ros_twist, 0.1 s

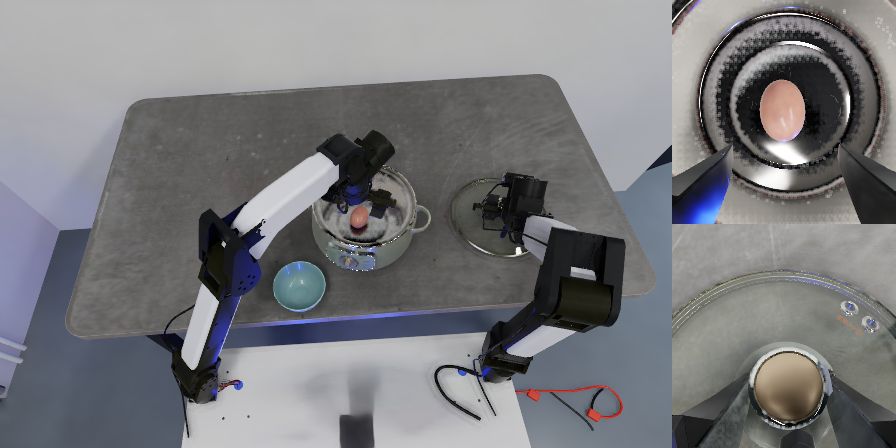R 365 -410 58, 64 -21 -74, -30 -95 1, 44. L 333 -43 154, 25 -11 -96, -43 -90 -1, 64. Camera -163 18 908, 52 -1 -86, -6 -100 -2

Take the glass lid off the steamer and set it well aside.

right_twist: {linear: {x: -0.011, y: 0.001, z: -0.034}, angular: {x: 0.04, y: 0.07, z: 0.03}}
right_gripper: {position: 0.000}
left_twist: {linear: {x: 0.020, y: -0.023, z: -0.062}, angular: {x: 0.11, y: 0.12, z: 0.11}}
left_gripper: {position: 0.061}
